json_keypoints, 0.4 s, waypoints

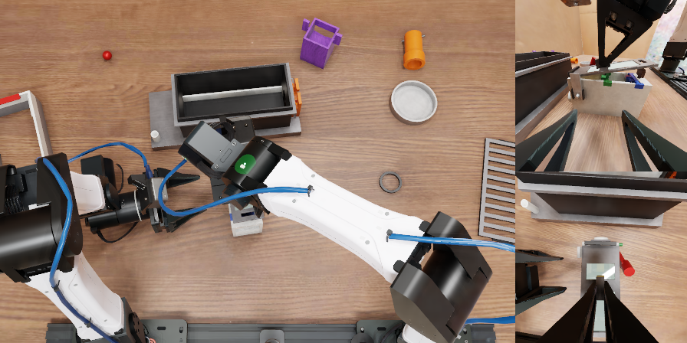R 272 56 114, 30 6 -95, 18 -98 0, 10. L 258 140 58, 23 -97 -9, -97 -23 3, 60. Camera 28 35 895, 31 -1 -95, 0 -100 1
{"right": {"points": [236.2, 49.5, 228.4, 269.2, 71.1, 114.1, 274.7, 41.8, 114.0]}, "left": {"points": [230.0, 256.0, 68.9, 219.1, 130.4, 59.6, 296.4, 149.1, 57.1]}}

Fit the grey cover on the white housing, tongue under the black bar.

{"right": {"points": [234.2, 51.9, 228.0, 269.5, 67.6, 114.0, 272.6, 47.9, 114.0]}, "left": {"points": [230.2, 256.0, 69.0, 219.8, 130.5, 59.5, 296.2, 149.0, 57.2]}}
